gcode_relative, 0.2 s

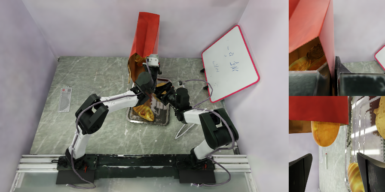R 368 -103 120, 80 54 -26, 0 -43 -90, 72. L 464 -93 303, 95 -17 26, -21 -97 13, 3. Camera -166 -12 971, 51 -3 -86, -1 -100 3

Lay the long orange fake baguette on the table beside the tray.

T1 G91 G1 X9.5 Y7.6 Z-2.6 A0.7 B0.5 C0.1 S70.3
T2 G91 G1 X0.0 Y0.0 Z0.0 A0.0 B0.0 C0.0 S0.0
